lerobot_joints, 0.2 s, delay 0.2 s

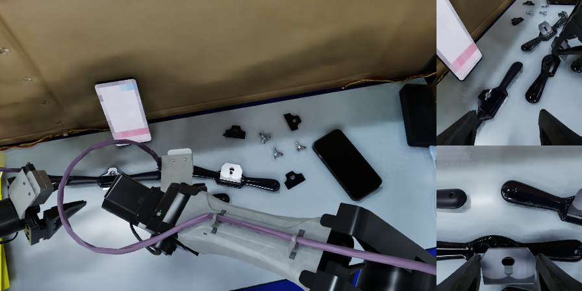R joints 53 121 84 -39 27 56, 325 77 59, 48 -10 -87, -12 -99 5, 43. L joints 31 118 74 -61 63 107, 354 269 111, 36 -82 -44, -92 -40 1, 50. Camera 112 50 739, 41 -8 -91, -19 -98 0
{"right_j1.pos": 52.9, "right_j2.pos": 121.1, "right_j3.pos": 83.6, "right_j4.pos": -39.0, "right_j5.pos": 26.5, "right_j6.pos": 55.9, "right_grip.pos": 48, "left_j1.pos": 31.4, "left_j2.pos": 118.3, "left_j3.pos": 73.9, "left_j4.pos": -60.9, "left_j5.pos": 62.8, "left_j6.pos": 106.6, "left_grip.pos": 55}

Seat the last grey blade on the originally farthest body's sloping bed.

{"right_j1.pos": 55.4, "right_j2.pos": 120.5, "right_j3.pos": 82.9, "right_j4.pos": -35.5, "right_j5.pos": 31.2, "right_j6.pos": 58.0, "right_grip.pos": 43, "left_j1.pos": 31.4, "left_j2.pos": 118.3, "left_j3.pos": 73.9, "left_j4.pos": -60.9, "left_j5.pos": 62.8, "left_j6.pos": 106.6, "left_grip.pos": 55}
